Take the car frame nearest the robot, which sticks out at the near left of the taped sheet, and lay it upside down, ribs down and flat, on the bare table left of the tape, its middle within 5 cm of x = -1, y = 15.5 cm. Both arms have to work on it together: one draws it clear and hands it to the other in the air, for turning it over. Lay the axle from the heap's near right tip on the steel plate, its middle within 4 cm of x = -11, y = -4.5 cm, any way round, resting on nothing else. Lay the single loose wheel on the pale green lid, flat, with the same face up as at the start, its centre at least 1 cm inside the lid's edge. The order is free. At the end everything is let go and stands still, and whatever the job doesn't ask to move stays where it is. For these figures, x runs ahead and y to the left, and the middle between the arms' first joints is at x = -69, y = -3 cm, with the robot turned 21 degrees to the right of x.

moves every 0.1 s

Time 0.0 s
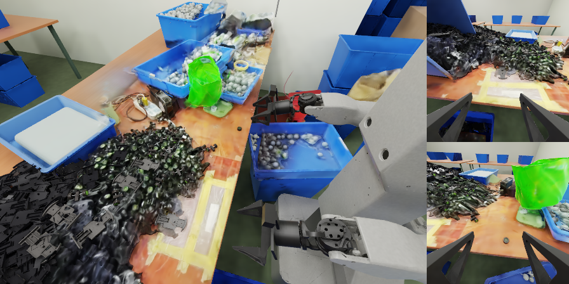C547 R547631414408534521522498598089e702622375 L520631291408535519522503598089e677623264

R499505502499501499460
R499512501499502497460 L501502498
R497524503497505494472 L501502498
R495533507496508492492 L501501498
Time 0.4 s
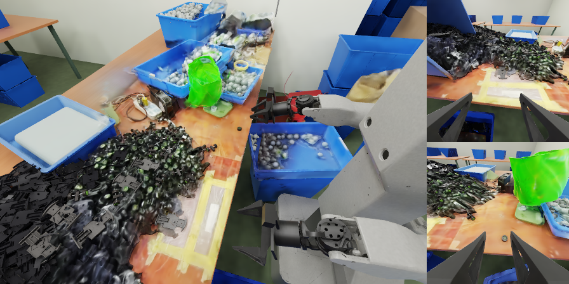C547 R546637416411539525526498597045e699623374 L520631291408535519522503598089e677623264

R492544509495510490500
R491550511494512489500e473509491
R491546510495511490500e475508497
R492538507496508491500
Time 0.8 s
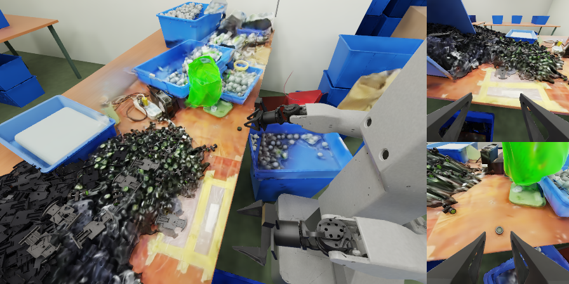C547 R544655423422552536542499591045e690626370 L520631291408535519522503598089e677623264

R494526504497506494500
R495517499497504496500
R499510497498501498500e498501507
R501506497e503501510
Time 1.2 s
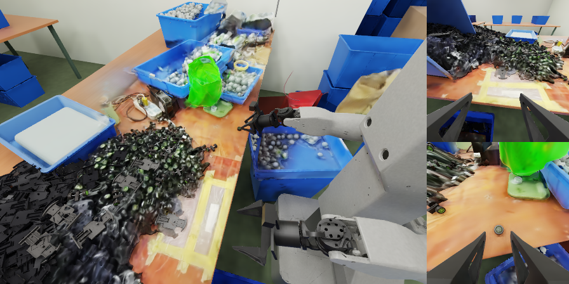C547 R542660423427556538546501589045e685628369 L520631291408535519522503598089e677623264

R502503499
R502503498
R502503497
R502503497
R501502498
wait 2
R499503500
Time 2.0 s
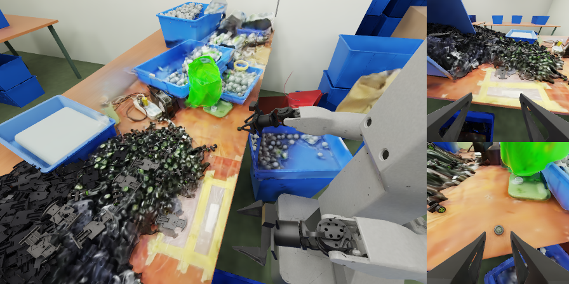C547 R542660423426556538546500589045e686628371 L520631291408535519522503598089e677623264

R498505502
R498506502
R497506502e499501513
R495505502499501500500e499502516
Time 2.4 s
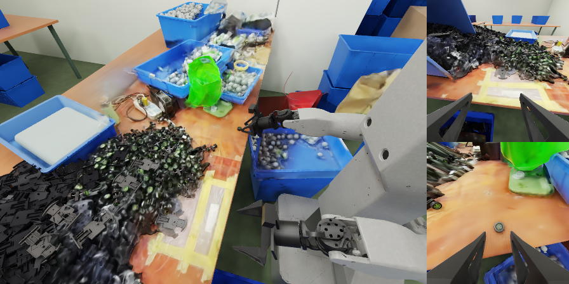C547 R542664423428558537546500589045e685628372 L520631291408535519522503598089e677623264

R496503504
R496503505
R496504503
R496505503
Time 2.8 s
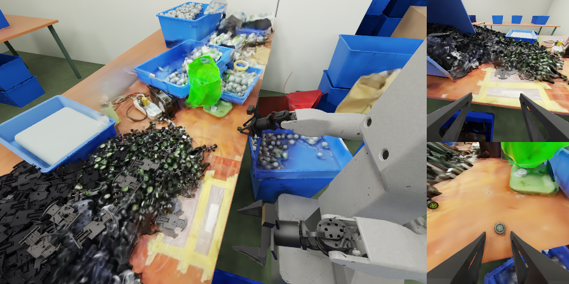C547 R540666424428558537546500589045e685628375 L520631291408535519522503598089e677623264

R496504503e498501510
R496504503e498501512
R497504506
R497504503
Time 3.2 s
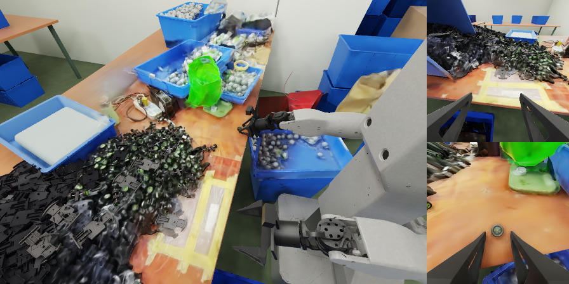C547 R540668425428558538547500589045e684629378 L520631291408535519522503598089e677623264

R497504500
R500500500
R500500500
hold
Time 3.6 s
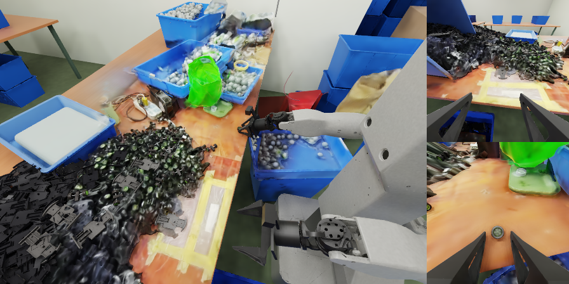C547 R539668426427557538547501588045e683629378 L520631291408535519522503598089e677623264

hold
R497499501
R495499502
R495499503500500500472
R497500502500500501472
R499500501500500500485
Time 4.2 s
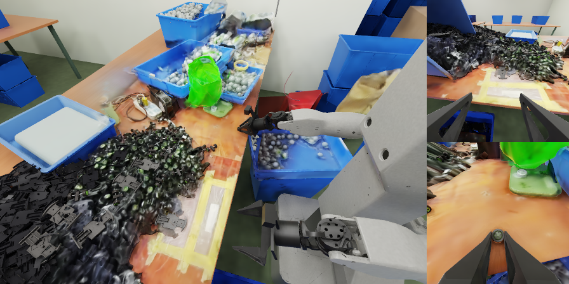C547 R538668426427557538547501588023e682629379 L520631291408535519522503598089e677623264

R501501500500500500495
R500501500500500500495
R500501500500500500495
R500497500500500500505
R500493501
R496485506
R494480511
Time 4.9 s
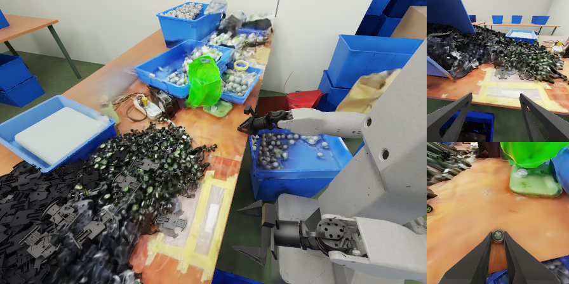C547 R537667426428558537546501589023e681629380 L520631291408535519522503598089e677623264

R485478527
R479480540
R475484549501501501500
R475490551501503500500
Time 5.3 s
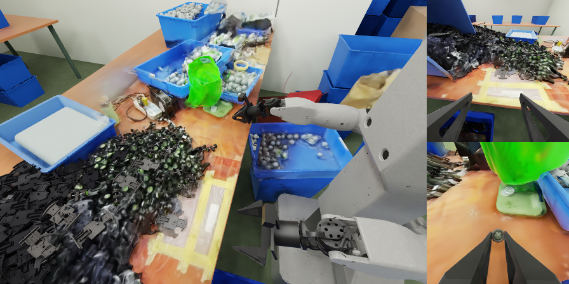C547 R530660443428557539548500588023e673631387 L520631291408535519522503598089e677623264

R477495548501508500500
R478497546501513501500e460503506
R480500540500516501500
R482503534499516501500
